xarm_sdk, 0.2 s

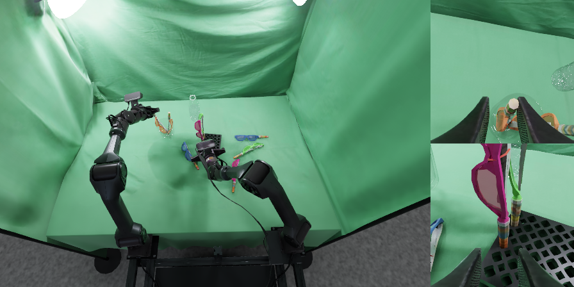R 422 36 48, 86 23 -45, 28 -96 3, 27. L 551 294 167, 67 -21 -71, -1 -96 28, 28. Camera -170 -18 1026, 53 0 -85, -2 -100 -2
right.set_servo_cartesian([422.1, 36.2, 48.5, 176.5, -63.1, 19.1])
right.set_gripper_position(234)
left.set_servo_cartesian([551.1, 293.6, 167.4, 158.9, -40.0, 13.6])
left.set_gripper_position(236)

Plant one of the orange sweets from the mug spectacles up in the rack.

right.set_servo_cartesian([397.8, 26.6, 73.1, 198.6, -62.4, -1.8])
right.set_gripper_position(236)
left.set_servo_cartesian([555.9, 289.7, 173.1, 158.2, -41.3, 13.9])
left.set_gripper_position(242)
